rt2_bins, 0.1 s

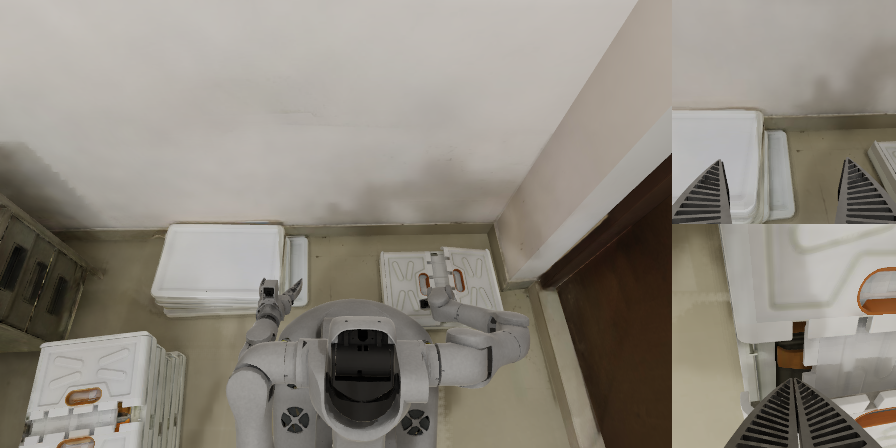R 381 -409 107, 18 -35 -92, 98 6 17, 0. L 354 252 449, 79 -4 -61, -2 -100 3, 119. Camera -176 36 1725, 51 2 -86, 2 -100 -2

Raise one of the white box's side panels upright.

0 128 126 132 126 127 128 255 128 128 128 128 128 128 2
